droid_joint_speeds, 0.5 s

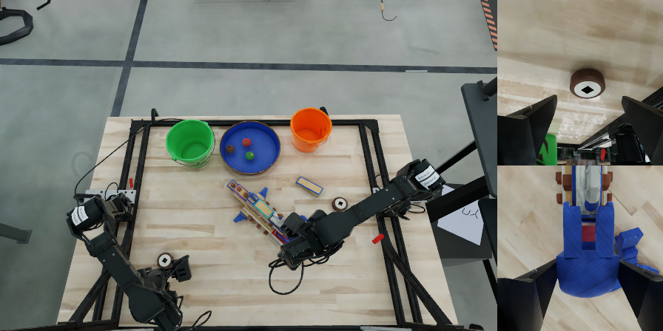R joints 27 103 76 -59 14 70, -117 -133 103, 18 18 -97, 72 -70 0, 60. L joints -55 114 76 -79 -10 18, -184 293 57, 48 12 -87, -24 97 0, 72. Camera -297 9 1021, 43 1 -90, -1 -100 -2

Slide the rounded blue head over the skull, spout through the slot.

[-0.05, 0.02, 0.02, 0.01, 0.00, -0.05, 0.45, 0.00, 0.00, 0.00, 0.00, 0.00, 0.00, 0.10]
